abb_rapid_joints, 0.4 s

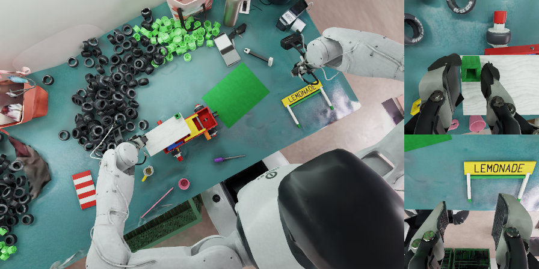R joints 63 -47 -78 -107 48 22 50, 372 -338 256, 0 0 -100, 0 -100 0, 50. L joints -10 -26 31 -91 -27 13 -38, 445 344 153, 25 -22 -94, 2 -97 23, 20. Camera 296 130 1265, 4 -2 -100, -48 -88 0
T_ROB_R: MoveAbsJ [62.7,-46.7,-77.7,-106.7,48.5,22.2,50.4], vmax, fine, tool0;
T_ROB_R: g_MoveTo 49.7;
T_ROB_L: MoveAbsJ [-9.7,-25.5,31.4,-91.1,-27.4,13.4,-38.3], vmax, fine, tool0;
T_ROB_L: g_MoveTo 20.2;

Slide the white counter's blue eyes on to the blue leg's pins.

T_ROB_R: g_MoveTo 49.8;
T_ROB_L: MoveAbsJ [-8.7,-25.7,31.7,-90.8,-27.3,12.9,-37.3], vmax, fine, tool0;
T_ROB_L: g_MoveTo 0.0;
